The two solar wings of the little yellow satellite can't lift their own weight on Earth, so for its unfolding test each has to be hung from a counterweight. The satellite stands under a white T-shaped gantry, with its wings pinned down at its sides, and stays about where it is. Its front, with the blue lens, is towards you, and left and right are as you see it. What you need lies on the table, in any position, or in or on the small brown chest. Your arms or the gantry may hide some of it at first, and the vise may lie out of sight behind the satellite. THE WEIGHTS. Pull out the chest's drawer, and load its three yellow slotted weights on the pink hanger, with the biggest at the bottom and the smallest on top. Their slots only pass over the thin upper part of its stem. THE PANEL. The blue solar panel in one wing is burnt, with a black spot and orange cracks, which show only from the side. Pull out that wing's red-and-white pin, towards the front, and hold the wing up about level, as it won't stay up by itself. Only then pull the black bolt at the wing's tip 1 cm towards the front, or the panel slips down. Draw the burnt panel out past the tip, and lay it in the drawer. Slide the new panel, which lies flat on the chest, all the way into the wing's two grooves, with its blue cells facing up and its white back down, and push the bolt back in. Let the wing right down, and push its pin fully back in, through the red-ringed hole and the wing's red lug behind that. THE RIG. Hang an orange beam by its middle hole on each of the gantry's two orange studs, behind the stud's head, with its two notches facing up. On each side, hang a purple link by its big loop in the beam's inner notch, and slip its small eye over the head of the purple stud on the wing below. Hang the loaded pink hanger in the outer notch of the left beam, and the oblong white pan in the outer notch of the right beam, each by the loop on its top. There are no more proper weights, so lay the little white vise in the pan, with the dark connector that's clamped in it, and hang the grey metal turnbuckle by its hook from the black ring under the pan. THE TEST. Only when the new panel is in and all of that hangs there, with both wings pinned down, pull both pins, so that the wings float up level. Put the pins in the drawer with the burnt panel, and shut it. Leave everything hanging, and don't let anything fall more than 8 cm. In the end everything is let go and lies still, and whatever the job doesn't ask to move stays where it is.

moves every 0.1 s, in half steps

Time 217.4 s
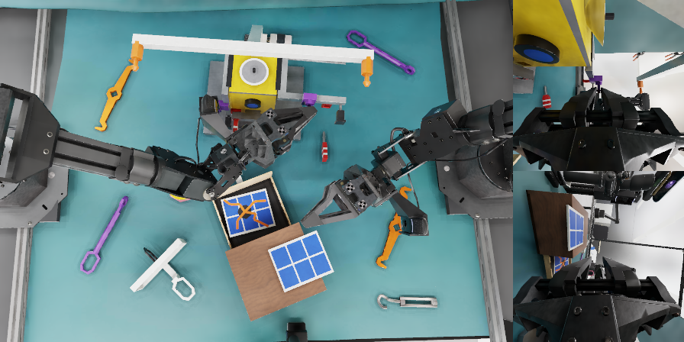C579 R522659257420510441496401489024 L523654304581500559501400499008

R544514484489484501500 L494532501499500507493
R545514485487484500500 L493532502499498507493
R541514487490486500500 L494530501499498507493
R528514494494492498500 L494530501499498507493
R522512497495494496500 L493530502499498507493
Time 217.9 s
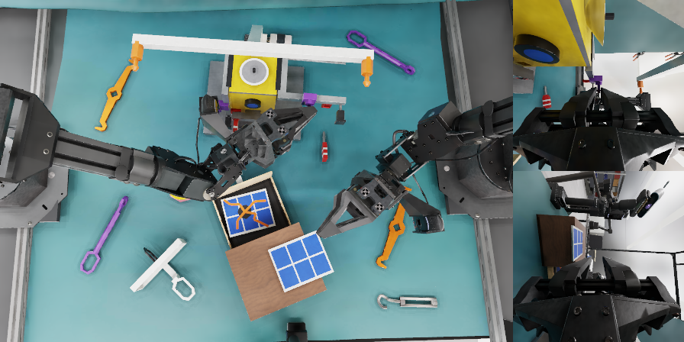C579 R528659253427503431501400495024 L523654304581500559501400499008

R524514499495496496500 L493530499499500507493
R524514499494496495500 L496530499499500507493
R524512499494496495500 L494530501499498507493
R524512499494494495500 L494530501499498507493
R525514497494494495500 L493530499499500507493
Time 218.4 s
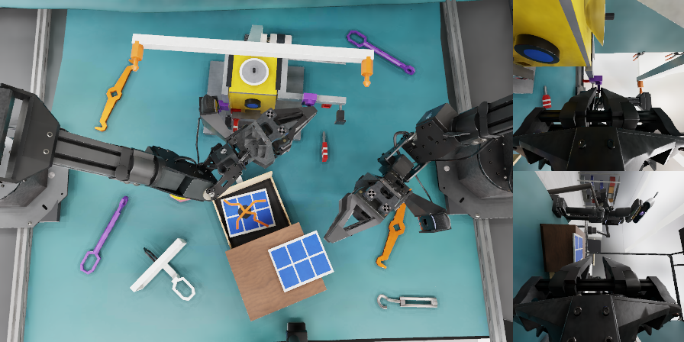C579 R532659251431499428501400499024 L523654304581500559501400499008

R518512499497498495500 L496532499499500507493
R513510503 L494530501499498507493
R510512503 L494530501499498507493
R510512503 L493532499499498507493
R509512505 L493532502499498507493
R509510505 L494530501499498507493
R510510503 L496530499499500507493
R510510503 L494530501499498507493
R510510503 L493532499499498507493
R510510503 L493532502499498507493
R509510505 L494530501499498507493
R509510505 L494530501499498507493
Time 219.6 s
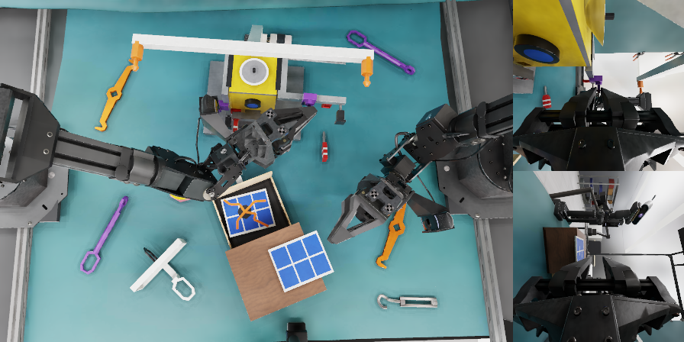C579 R533660251432499427501400500024 L523654304581500559501400499008

R508508503 L493530502499498507493
R505506504 L494532501499500507493
R505506504 L493532499499498507493
R505506504 L493530499499498507493
R505506504 L493532499499498507493
R505506504 L494530501499500507493
R505506504 L496530499499500507493
R505506504 L493532499499498507493
R505506504 L493532499499498507493
R505506504 L494530501499498507493
R503504502 L494530501499498507493
L493530499499500507493
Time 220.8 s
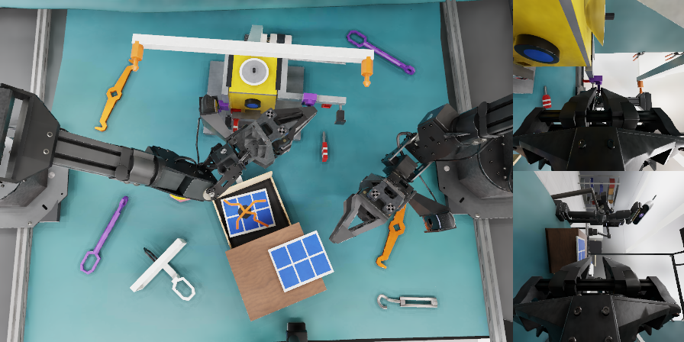C579 R534660251431500427499400500024 L523654304581500559501400499008

L493530499499500507493
L494530501499498507493
R497528498500500500500 L494532501499498507493
R495552493499498502500 L493530499499500507493
R496542492 L494530501499500507493
R489532488 L494530501499498507493
R485530483 L494532501499498507493
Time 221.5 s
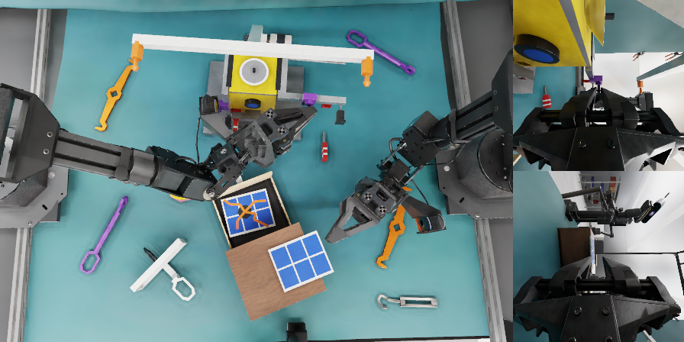C579 R533669251431501428498400501024 L523654304581500559501400499008

R485528480 L493530499499498507493
R482516478 L493532502499498507493
R482504478 L496530499499500507493
R482498478501498506500 L493532499499500507493
R488498483 L494530501499498507493
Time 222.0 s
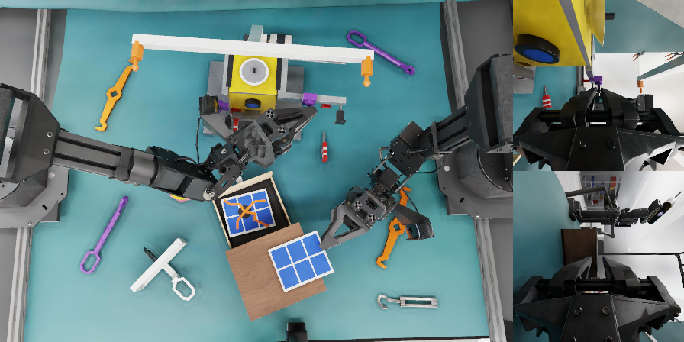C579 R530673248431500428499400501024 L523654304581500559501400499008

R488498483 L494532501499498507493
R488496483 L493532499499498507493
R486496479 L493530502499498507493
R486496479 L494530501499498507493
R490494484 L493530499499500507493
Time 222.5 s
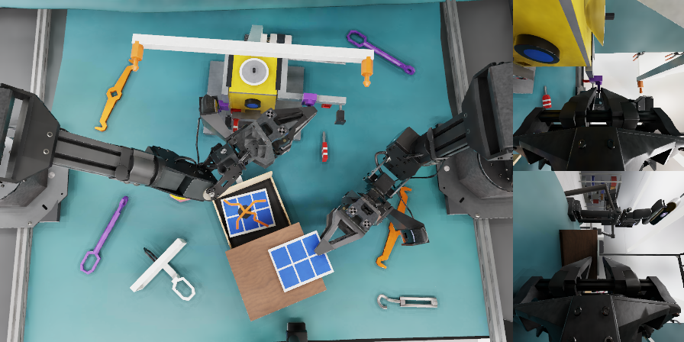C579 R528673246431500428499400500024 L523654304581500559501400499008

R493494489 L494530501499500507493
R496496489 L494532501499498507493
R495494491 L494532501499498507493
R497494490 L493532499499498507493
R496494492 L496530499499500507493
R497496490 L496530499499500507493
R497494490 L493530502499498507493
R497494490 L493530499499498507493
R496494492 L493532499499498507493
R497494490 L493532499499500507493
R497494490 L493532499499500507493
R496494492 L494530501499498507493
R497496490 L494530501499498507493
R498494493 L493530499499498507493
R498494493 L493530499499498507493
R497494490 L494530498499500507493
R497494490 L496530499499500507493
R498494493 L493530499499498507493
R498494493 L494530501499498507493
R497494490 L494530501499498507493
R497494490 L493530502499498507493
R498494493 L494530498499500507493
R498496493 L494530501499498507493
R497494490 L494532501499498507493
R497494490 L493530502499498507493
R495492491 L494530501499498507493
R496492489499496504500 L496530499499500507493
R496490489499496504500 L493532499499498507493
R497492488 L494530501499498507493
R499492489 L493530499499500507493
R497492490 L493530499499500507493
R496492492 L494530501499498507493
R497492490 L494532501499498507493
R496492492 L493532499499498507493
R497492490 L493530499499498507493
R497492490 L493530499499500507493
R496492492 L494530501499500507493
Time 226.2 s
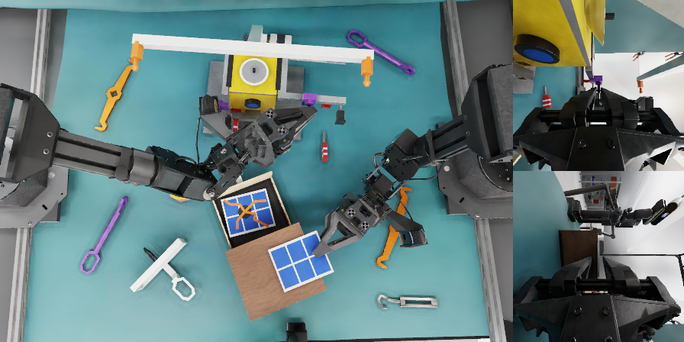C579 R528673245431500428499400500024 L523654304581500559501400499008

R497492490 L494530501499498507493
R497492490 L493530499499498507493
R496492492 L494530501499498507493
R497492490 L494530501499498507493
R497492490 L493532502499498507493
R496492492 L494530498499500507493
R497492490 L493530499499500507493
R497492490 L493530499499498507493
R497492490 L494530501499498507493
R497492490 L494530501499498507493
R496492492 L493532499499500507493
R497492490 L493530499499498507493
R498494493 L494532501499498507493
R499494494 L493530502499498507493
R499494494 L494530501499498507493
R498494496500498503476 L494530501499498507493
